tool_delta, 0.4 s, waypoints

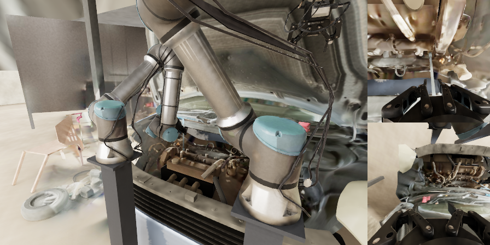R 465 -81 706, 24 88 41, -88 1 48, 88. L -5 396 1183, 37 66 66, -87 0 49, 35. Camera 346, 0 26 97, 100 0 0

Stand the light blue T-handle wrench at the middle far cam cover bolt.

L500500510500499500500
